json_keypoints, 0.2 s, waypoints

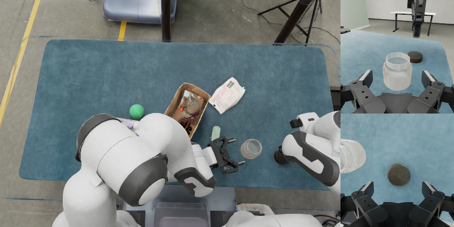R 301 -439 113, -2 2 -100, 20 -98 -2, 85. L 297 -229 90, 30 -91 -30, -95 -32 1, 85. Camera 73 56 1139, 34 -1 -94, 0 -100 1
{"right": {"points": [304.2, -441.4, 232.6, 290.6, -387.8, 114.0, 311.7, -490.3, 111.4]}, "left": {"points": [260.5, -119.8, 125.3, 247.0, -245.3, 90.3, 346.3, -211.9, 89.2]}}

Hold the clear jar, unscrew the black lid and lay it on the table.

{"right": {"points": [299.0, -438.4, 244.7, 287.9, -386.8, 124.9, 308.2, -489.4, 124.5]}, "left": {"points": [259.8, -119.8, 125.9, 245.7, -245.1, 90.1, 345.4, -211.9, 89.1]}}
